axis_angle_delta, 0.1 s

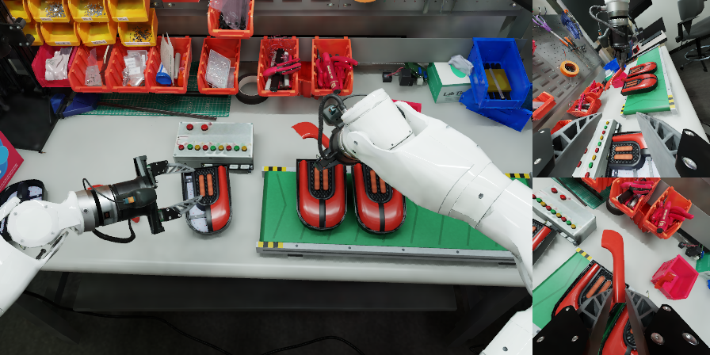R 578 -151 178, 51 9 -86, 51 -84 21, 18. L 492 152 208, 43 -84 -32, -80 -18 -58, 49. Camera -9 -12 965, 56 2 -83, -2 -100 -4

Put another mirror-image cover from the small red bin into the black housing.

right position: -1.0 3.0 0.4; rotation: -0.17 -0.10 0.98 10.1; gripper: 0.3
left position: 0.0 0.1 -0.1; rotation: 0.89 0.33 0.33 0.2; gripper: 5.0
